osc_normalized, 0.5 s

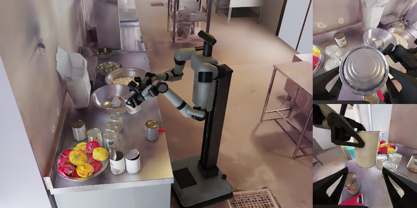R 465 -25 254, 53 84 -11, 82 -55 -15, 89. L 523 44 303, 44 -71 -54, -79 -60 14, 86. Camera 895 1488 1280, -29 -77 -56, -94 35 0

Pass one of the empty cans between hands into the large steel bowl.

[0.037, 0.049, 0.001, 0.000, -0.001, 0.000, -1.00, -0.001, 0.001, 0.002, 0.000, 0.000, 0.000, -0.77]
